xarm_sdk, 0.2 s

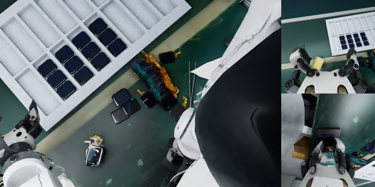R 140 -10 45, -7 16 -98, 93 37 0, 32. L 458 247 219, 82 -11 -56, -14 -99 -1, 120. Camera 171 104 1068, 16 -14 -98, -65 -76 0
right.set_servo_cartesian([140.4, -9.8, 44.6, -179.8, -10.2, 112.0])
right.set_gripper_position(225)
left.set_servo_cartesian([458.1, 247.2, 219.1, -179.1, -55.6, -8.7])
left.set_gripper_position(850)

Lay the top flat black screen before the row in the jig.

right.set_servo_cartesian([140.0, -8.6, 42.8, -179.9, -10.1, 111.9])
right.set_gripper_position(181)
